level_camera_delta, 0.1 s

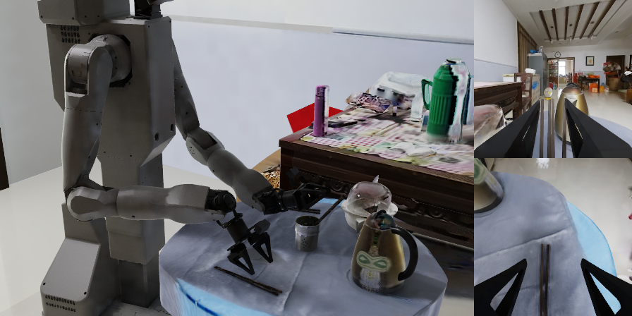R 69 849 1416, 54 72 -44, -62 0 -78, 89. L 287 726 1661, 83 -38 -42, -45 -1 -89, 41. Camera 941, 0 34 94, 100 0 0

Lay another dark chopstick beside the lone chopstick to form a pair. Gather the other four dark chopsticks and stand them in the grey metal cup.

R500500500500500500501 L500502501501500501502
